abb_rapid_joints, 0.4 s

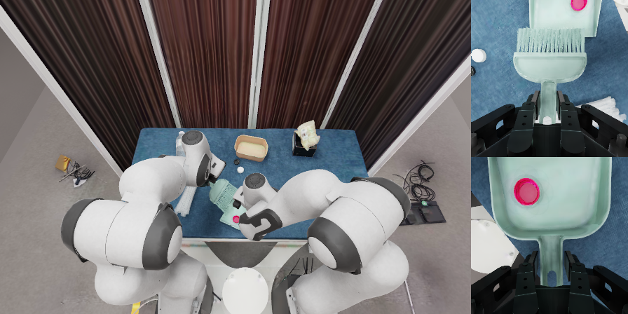R joints 33 0 7 -162 -4 157 -63, 266 -32 58, -6 -8 -100, 87 -49 -1, 33. L joints -12 -13 4 -158 -6 148 67, 394 180 153, 5 -7 -100, -90 43 -8, 21. Camera -127 34 1165, 54 3 -84, 6 -100 0
T_ROB_R: MoveAbsJ [32.9,0.0,6.6,-161.9,-3.6,156.5,-62.7], vmax, fine, tool0;
T_ROB_R: g_MoveTo 33.0;
T_ROB_L: MoveAbsJ [-12.4,-13.1,3.8,-158.1,-5.8,148.3,66.9], vmax, fine, tool0;
T_ROB_L: g_MoveTo 20.8;

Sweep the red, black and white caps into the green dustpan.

T_ROB_R: MoveAbsJ [32.1,-4.2,4.6,-160.6,-2.0,151.0,-67.7], vmax, fine, tool0;
T_ROB_R: g_MoveTo 0.0;
T_ROB_L: MoveAbsJ [-10.9,-3.3,4.6,-146.5,-3.9,145.8,66.4], vmax, fine, tool0;
T_ROB_L: g_MoveTo 0.0;
